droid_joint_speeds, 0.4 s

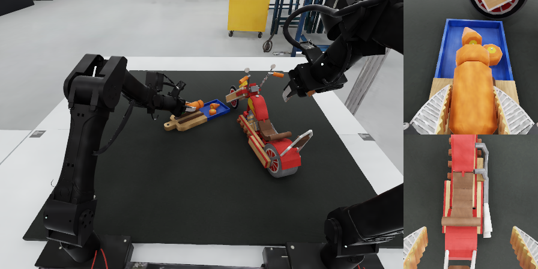R joints 8 75 81 -66 -6 -12, 304 -230 278, 48 15 -86, 34 -94 2, 68. L joints -10 136 88 13 38 22, 557 85 65, 52 -71 -47, -80 -60 4, 34. Camera -195 -3 566, 75 4 -66, 4 -100 -1

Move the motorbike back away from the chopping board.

[0.01, 0.00, 0.00, 0.00, 0.00, 0.00, 0.24, 0.00, 0.01, -0.01, 0.02, -0.01, -0.01, 1.00]
